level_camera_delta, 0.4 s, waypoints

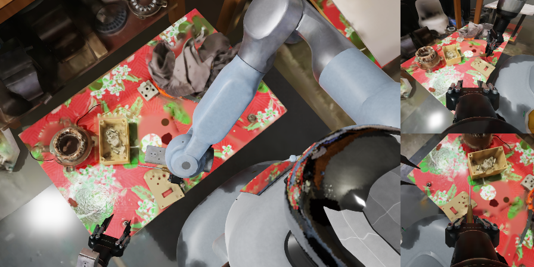R -73 1239 162, -13 99 2, 16 1 99, 21. L -216 1198 23, 20 75 64, 95 1 -31, 49. Camera 1287, 0 98 21, 100 0 0

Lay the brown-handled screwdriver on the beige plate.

R472510472500501499479 L500500500500500500501
